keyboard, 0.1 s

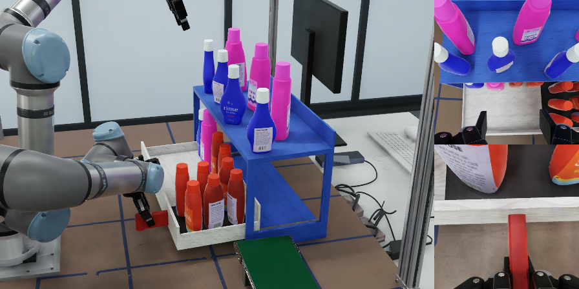R -194 939 1452, 30 95 8, 27 0 -96, 18. L -100 439 1739, 32 94 9, 28 0 -96, 61. Camera 1005, 0 43 90, 100 0 0

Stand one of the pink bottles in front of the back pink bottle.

R> s1 x17 L> d16 f4 w22 i1 l4
